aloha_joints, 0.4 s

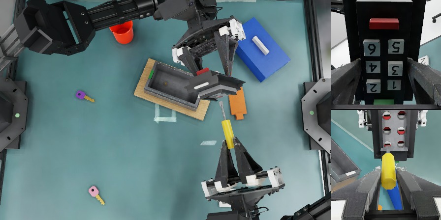R joints 47 27 16 -66 115 100, -94 -135 185, 98 22 0, 17 -78 61, 15. L joints 25 57 -47 -89 104 137, 40 -105 206, -98 -18 3, -16 78 -60, 48. Camera -149 -7 769, 21 1 -98, 0 -100 -1
[0.434, 0.989, -0.820, -1.555, 1.819, 2.393, 0.72, 0.818, 0.464, 0.271, -1.157, 2.009, 1.741, 0.23]

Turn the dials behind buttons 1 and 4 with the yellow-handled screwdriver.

[0.434, 0.989, -0.821, -1.555, 1.818, 2.393, 0.05, 0.790, 0.465, 0.273, -1.157, 1.995, 1.745, 0.00]
